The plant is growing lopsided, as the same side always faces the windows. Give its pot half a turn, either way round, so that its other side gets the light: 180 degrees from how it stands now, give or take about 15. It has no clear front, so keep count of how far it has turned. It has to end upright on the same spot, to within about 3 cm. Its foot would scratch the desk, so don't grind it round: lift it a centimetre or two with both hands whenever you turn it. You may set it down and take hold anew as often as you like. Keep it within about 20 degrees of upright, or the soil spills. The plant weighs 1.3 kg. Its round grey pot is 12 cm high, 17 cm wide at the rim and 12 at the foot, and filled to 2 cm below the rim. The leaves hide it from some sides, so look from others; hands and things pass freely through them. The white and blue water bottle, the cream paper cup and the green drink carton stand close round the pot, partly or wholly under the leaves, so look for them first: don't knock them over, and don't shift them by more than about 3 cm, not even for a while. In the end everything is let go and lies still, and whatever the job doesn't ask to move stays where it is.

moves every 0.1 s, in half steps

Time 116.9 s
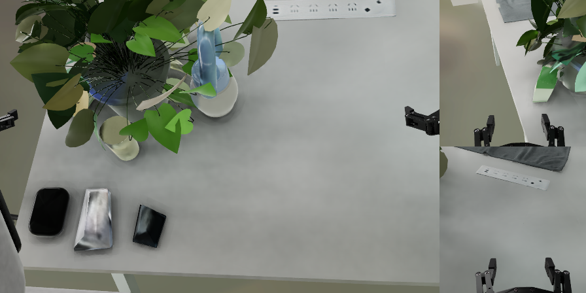C561 R563682360473558577595501532070e541667246 L373683373527556579595500468070e372679253

R491496498493492504471 L503500503496506499474
R480492494486482509472 L508500506493512497474
R474486496482476512482 L509496512491518498483
R470484495478474513500e581438514 L511496514487522497500
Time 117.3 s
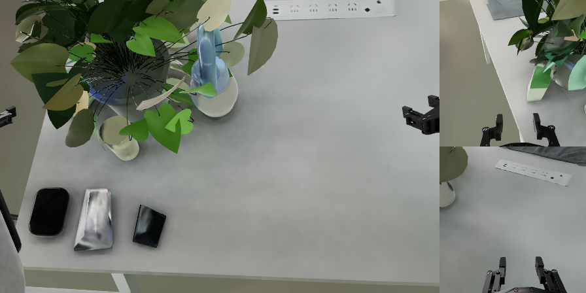C561 R557681359458562566589513545043e549662249 L375683375536559572591496458045e366676257

R460480495476474514500e581430514 L510494516485522497500
R462486488475476508500 L510494516485524497500
R447482492478478509500 L512492516485524497500
R439480494480480511500e546444520 L510492516485522497500e427442548
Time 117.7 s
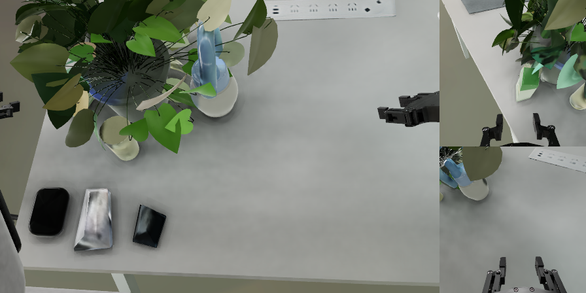C561 R545677357441566546577530556043e561651253 L379682377550565558582487444045e354669267

R449482493485484508500 L508492515487518497500e435442540
R452486495488492503500 L497498513486514501500
R437484494489494507500 L507492513485516499500
R427482494490492509500e509482514 L509488514487518499500
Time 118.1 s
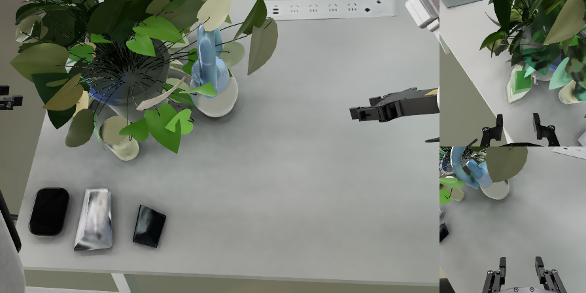C561 R533674356434566536572540557043e564646256 L381681379557569544574480436045e345659276

R454490496493494504500e514476507 L505492511494510499500e469456528
R463492498496498499500 L505494511492508500500e470454523
R442488499494500501500 L502498508488510501500
R423486497493498504500 L507490513489512498500
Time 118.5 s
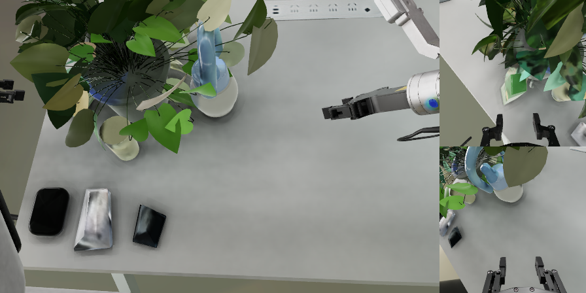C561 R522672355433567532570544556043e565645258 L383679381561571535568474432045e341651282

R451492499e501496506 L504492509494508499500
R451492501499502502500e512482499 L503492512494506501500e485458524
R445494500498506499500 L507492511490508500500e484452530
R431492495495506497500 L501492514488508503500
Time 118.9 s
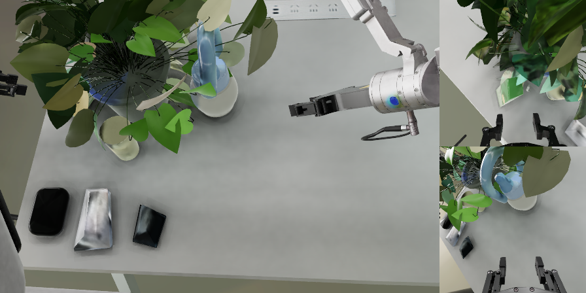C561 R509670355432566532571547553043e566642259 L384678383564573526564469430045e339644288

R462496494497502495500 L504492509494504499500
R463496498499504494500 L509492510496504499500
R441494503498510499500e503488512 L512494509492506500500e500464529
R428494500497510497500 L516490515492508500500e502454534
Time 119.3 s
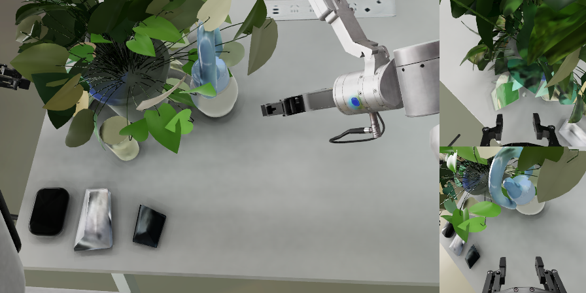C561 R499670356436568535575547546043e567639261 L387676385565573520561465429045e340638294

R457494502499506496500 L501496512497504503500
R449492503500506498500 L504494509497502503500
R438496508499514496500e491502525 L512494509492502502500
R419492506501514498500e494492534 L520490514492504500500
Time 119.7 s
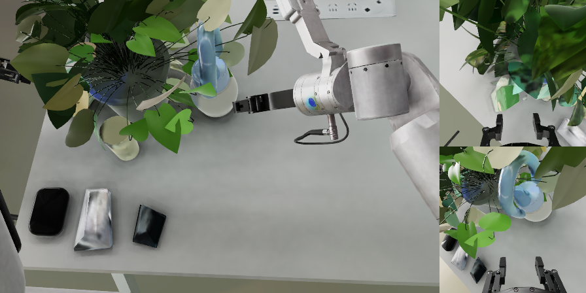C561 R488669357441570540580546539043e565642265 L389675387565575515560463429045e341633299

R455494502501508496500 L510494510
R454492506501510496500 L511494512497500503500
R440496516499518494500 L518494514495500503500
R418494511499518494500e465510561 L526492516493500504500e517468529
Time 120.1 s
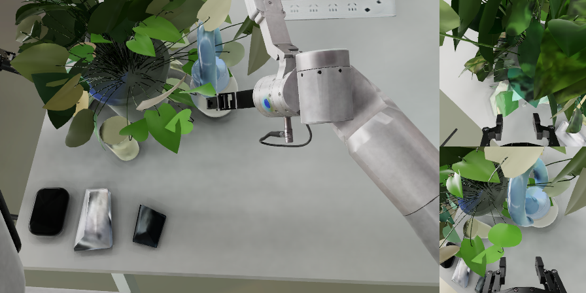C561 R478669359449573545586543528043e561642272 L392674389564576512560461430045e344628303

R446492508501510498500e480500539 L514494509
R449492512501512496500 L511498514497498505500
R444500523498524492500 L521498518497496505500
R433496513499518494500 L524498517
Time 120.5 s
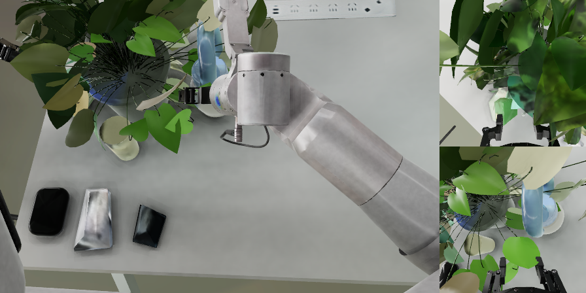C561 R468669363460576551591538515043e553644283 L395673392562578511562461432045e347625307

R435498519497522495500 L527498518499496504500e514478517
R435502531496530491500e428488580 L530500522498490509500e515474519
R447500518499516494500e461470562 L519500512498496509500
R459496528500516492500 L525500513499496506500
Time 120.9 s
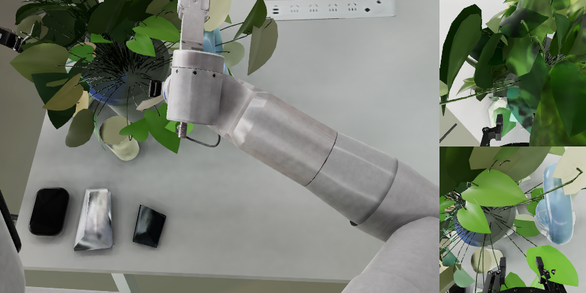C561 R458671367473579555594534498043e542641296 L399674396557581514568463436045e349622310

R462506540495530489500 L532504523502488508500
R456506547493532489500e442376597 L547502524504488507500
R470496558497532486500 L550506521502488510500e524508515
R486488544502520489500 L534504513501492506500e515498511
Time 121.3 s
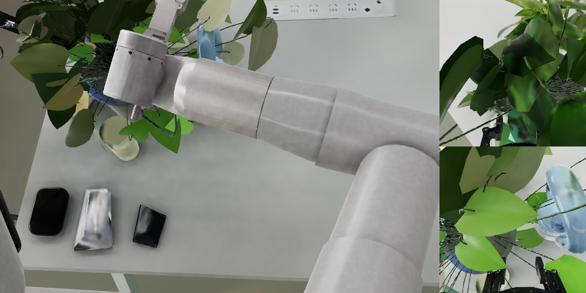C561 R451673375491584554593527475043e531624311 L407675401550584520576469443045e353624312

R487496534498516492500 L527504510503494505500
R495510532494520493500 L524506515504490507500
R494506534496518493500 L522508513502492510500
R494502526497514495500 L519504510502494508500
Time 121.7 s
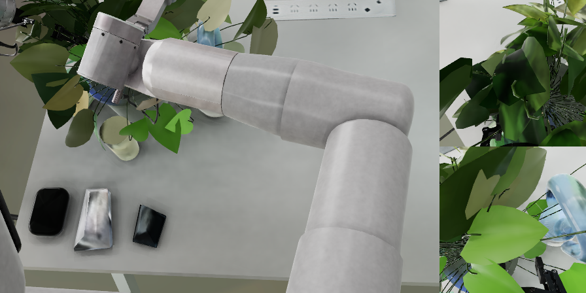C561 R450675381501586551590522462043e523617315 L411676404545586525581473447045e355621314

R497502521497510497500 L516504507503496505500
R500504518498508499500 L514504507503496505500
R501506514498508499500 L517504504501496504500
R501506512497508497500 L515504503
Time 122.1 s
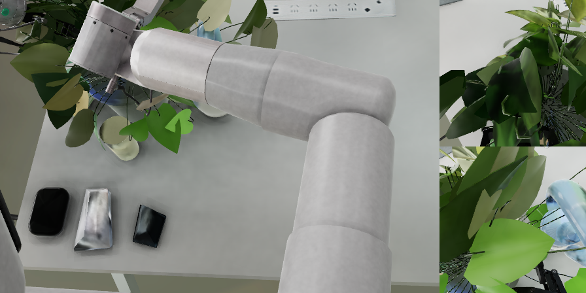C561 R450676384505587549588520456043e518615317 L413676405541587528583477450045e356621315

R501504512497508497500 L513502503501498504500
R501502512498506499500 L512504506503496503500
R501502512498506499500 L511504504503496503500
R500502508 L513502501e501478504
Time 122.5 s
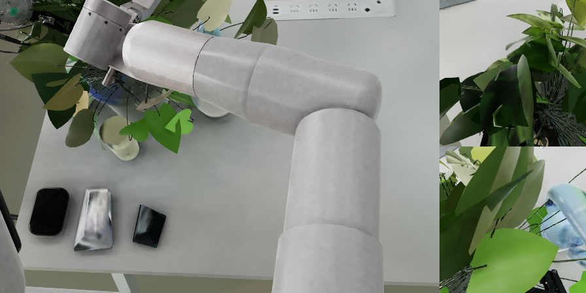C561 R450677386508588547586518452043e514614317 L416677406539587530585479452045e357621315

L508502498e499474502
L488500503
L492500502
hold
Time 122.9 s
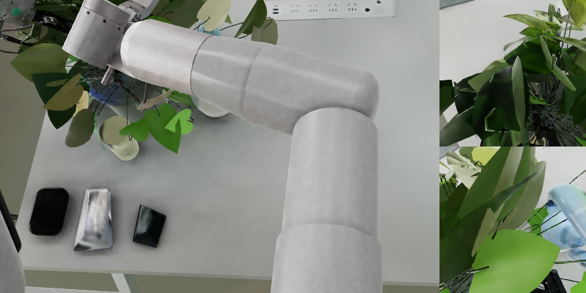C561 R450677387508588547586518452043e514614317 L416677406538587531585479452045e357618316

hold
R497514497 L497514497
R494528491 L492528494
R494538493 L494538491
R497536497e496542493 L497536495e498494499
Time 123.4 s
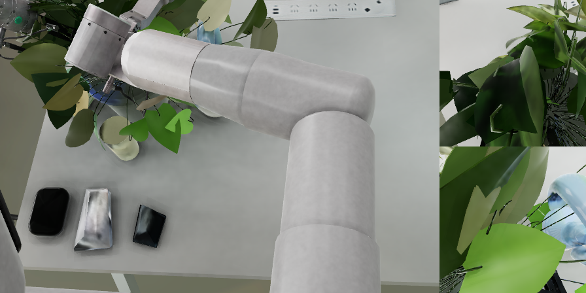C561 R449682386509587548586518452043e513616317 L415682406539587531585479452045e356619315

R500528498e496544493 L501530496e500488502
R496528493 L494522499
R497522497 L498516499
R498516500 L500514498
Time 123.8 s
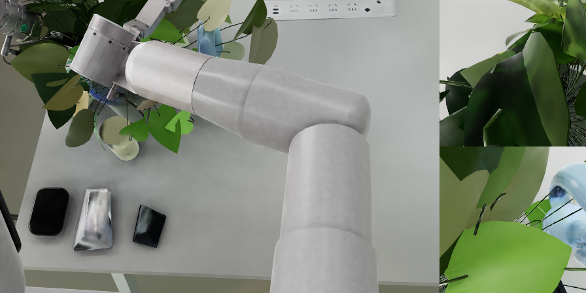C561 R449686386509588547586518452043e513622316 L415685406538587531585479452045e356618315

R498514500 L501518498
R498510500e495520495 L501514498e503488503
R498510500e497524495 L501514498e503484503
R497516497 L498510500
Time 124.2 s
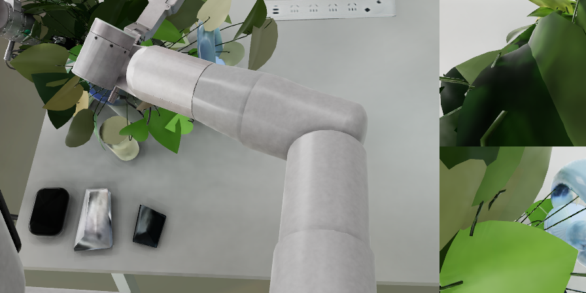C561 R449688386509588547586517452043e512624315 L415688405538587531585479452045e356617315

R500512498 L502508500
R498504500 L504504499
L504504499
L503504497
L503504497
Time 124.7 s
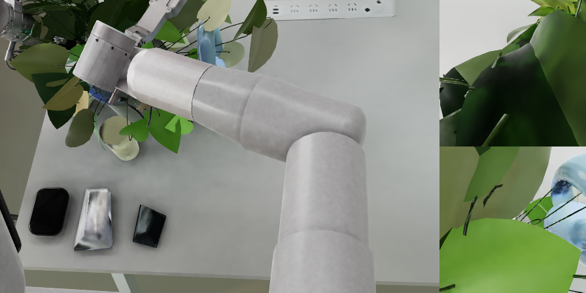C561 R449689386509588547586517452043e512625315 L415689405538587531585479452045e356617316

L501502498
L502502500
hold
hold
hold
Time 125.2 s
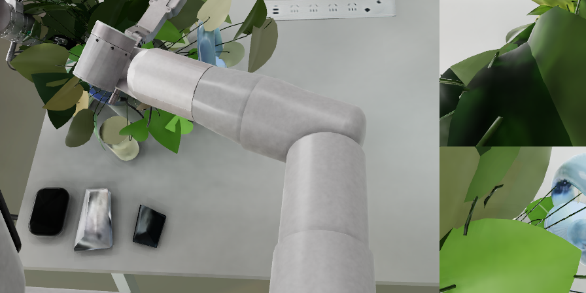C561 R449689386508588547586518452043e512625315 L415689405538587531585479452045e357617316

hold
R500500500500500500460 L500500500500500500460
R500500500500500500460 L500500500500500500460
R502502500500502500471 L500500500500500500468
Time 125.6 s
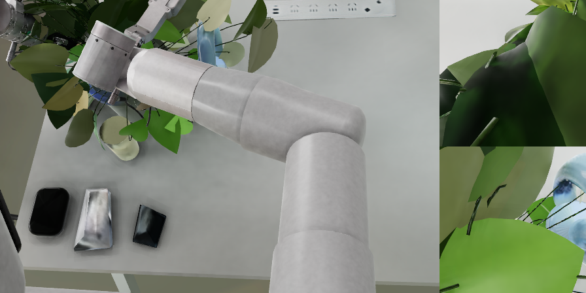C561 R448689386508588548586518452014e512625315 L416689405539587530585479452014e357617316

R504502499500502498487 L496500501500500500486
R504502499500500498487 L496500501500500500487
R504502499500500500487 L496500501500500500487
R504492499 L496490501
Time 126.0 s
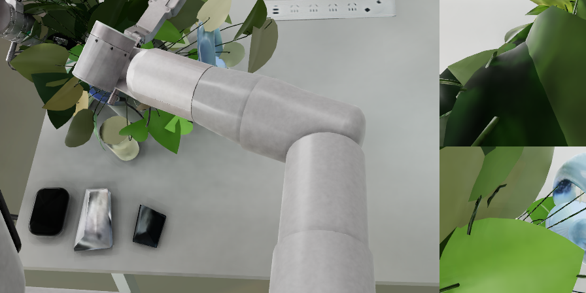C561 R448689386508588547586518452014e512625315 L416689405539587530585479452014e357617316

R502484500 L496482501
R502474501 L497472503
R502464508 L496462509
R502470510 L496468511
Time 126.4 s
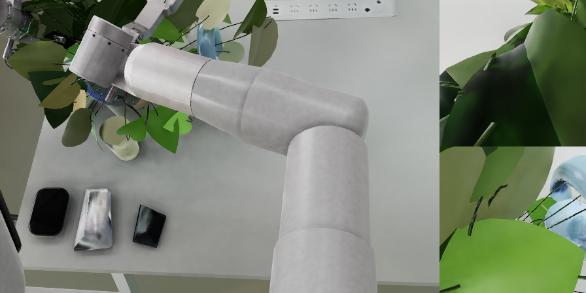C561 R448686385508588546586517452014e512622316 L416686404539588529585479451014e356616316

R502480510 L496478511e498482500
R504488507 L498486509e498486500
R502490508 L496486509
R502490508 L496486509
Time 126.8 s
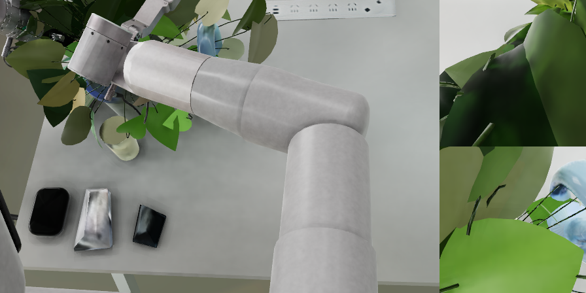C561 R448685385508588547586517452014e512621316 L416686404539587529585478451014e356614316

R501492506 L496486509
R501494504 L497490507
R500496502 L497492505
L497494505
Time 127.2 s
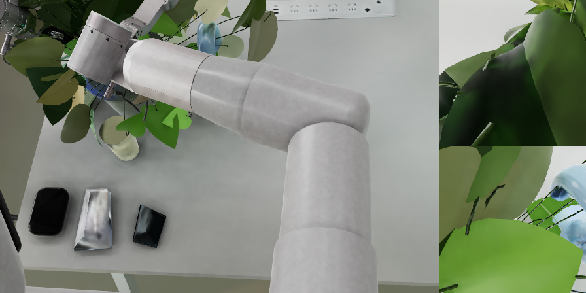C561 R448684386508588547586518452014e512621316 L416684405539587530585479451014e356614316

L497496503
hold
hold
R506502507500490498490 L495500495500488500490
R508502515500478498490 L491500490500476500490
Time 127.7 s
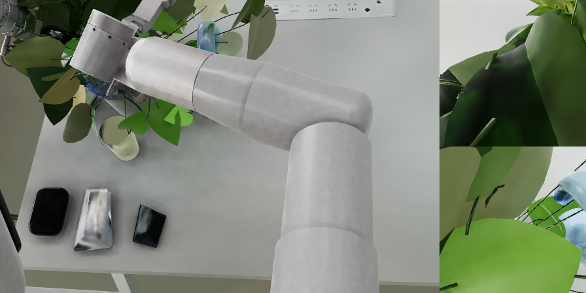C561 R448684387506587548588518457014e514621316 L415684404537587532588479457014e354615314

R510502518498470499490 L491502479500470500490
R511504520498466500490e531516491 L490502476500466500490
R511504520500466500490e526520490 L492502475500466500490
R508508519498468500490 L494504473500468500490
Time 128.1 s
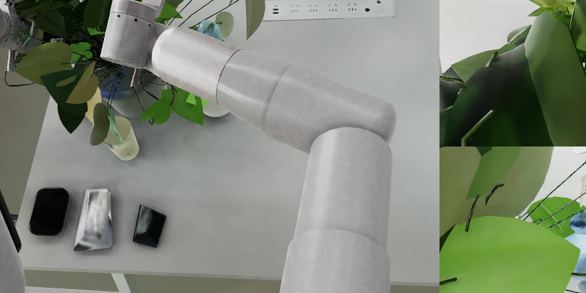C561 R449684392493587548596518480013e519622315 L412684400527587540596479480013e349618310

R507506521498466499490 L496504472500468500490
R508502525500466498490 L498500474500466500490
R507506523500470498490e505510497 L501502477500470500490
R506508519500476498490e499518496 L501506479500476500490
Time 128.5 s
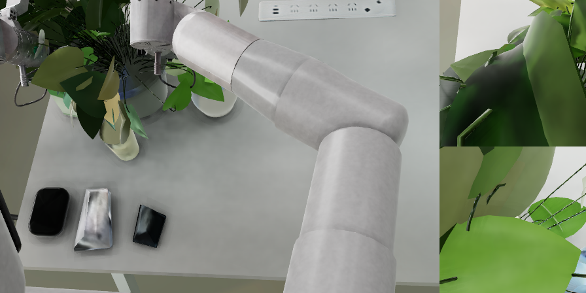C561 R449683396482587545598518505013e521621315 L412684395517587546598479503013e347619308

R504512509498488500490 L499506486500486500490e499526494
R505516503 L501510494e501530494
R507516503 L501514498
R506518501 L501516498
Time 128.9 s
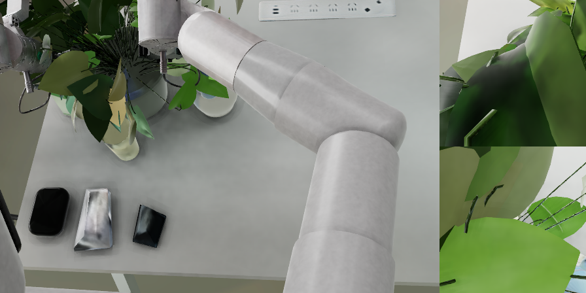C561 R449685397479587544598519508013e521623314 L412686394515587547597479508013e346623307

R506514501 L501512498
R506514501e497518495 L502512500
R506516501e495520495 L502514500e505526497
R508518498 L501514498e505528497
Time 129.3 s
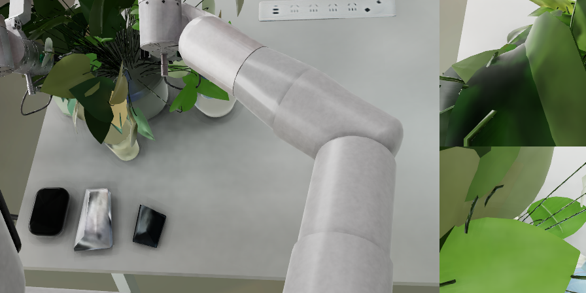C561 R449687397480587544598519508013e520625314 L412687394515587547597479507013e347625307

R508512498 L503510497
R506506501 L502504500
R507504503
R507504503
R507504503
R506504501
R506504501
R506504501
R506504501
R506504501
R506504501
R506504501
R506504501
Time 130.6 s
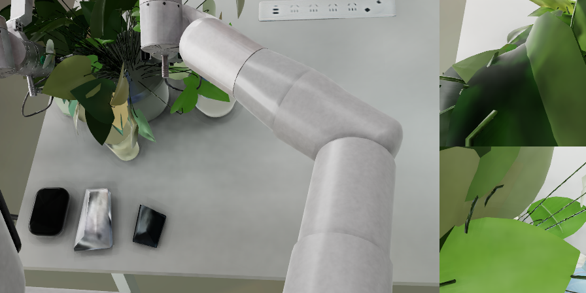C561 R449688397480587544598519508013e520626314 L412688394515587547597479507013e347627307

R506504501500500498524 L500502500500500500524
R506506501500500498524 L500504500500500500524
R501494498498502500518 L502496500498504500519
R492482492499504502500 L511488493498508500500
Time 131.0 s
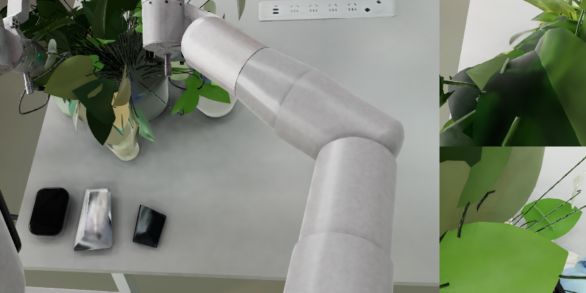C561 R451687397482588544598517506035e521626314 L410687395515587547598480507035e347626307

R491470490500510502500 L511474504500514500500
R492466485500514502500 L512468506498520499500e505502503
R489472480499522506500 L508474515500526498500e510506506
R490480476499528506500 L515486519500534498500
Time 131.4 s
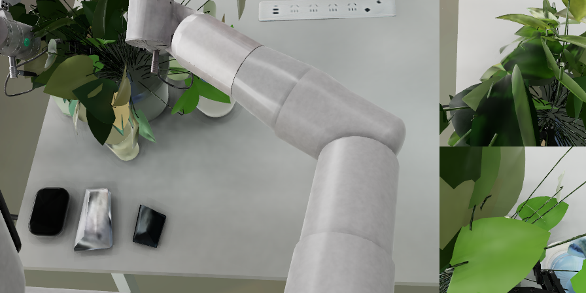C561 R452681395488587547598519490035e521626314 L411680398522587545598480491036e348625308

R491494469499530506500 L514500517498536500500
R488502468499528506500 L511500522498534500500
R484506467499528506500 L515504519498536500500
R481504470499530506500 L519504518498536500500
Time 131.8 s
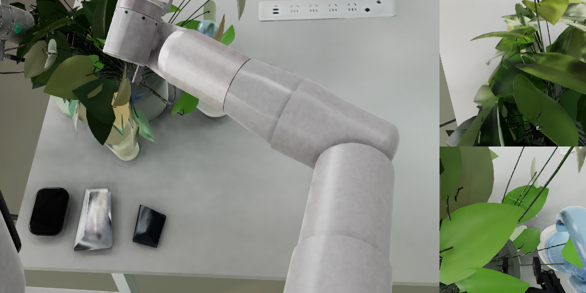C561 R453680391496587550593521470035e520628313 L411680403530587539593482469036e351624311

R476504469501530506500 L524506515498536500500e529460528
R477504470501528504500 L524506515498536500500e534446531
R482496475502528501500 L516504515499536504500
R483492481505528503500 L518502516499534504500
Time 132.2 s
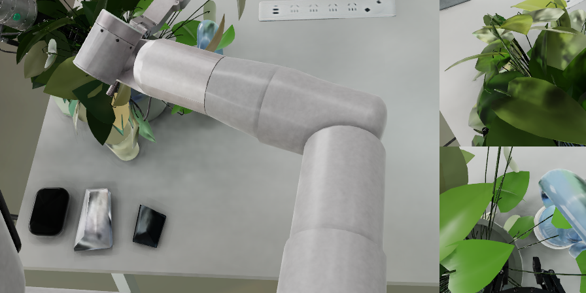C561 R450681385506587550580525446035e516621316 L415680407540587529580482443036e359615317

R479502480504528501500 L522512515499536502500
R477514479504528501500 L522522513499534502500
R483510488504516499500 L512522506499520504500
R488516493 L510522498499508502500
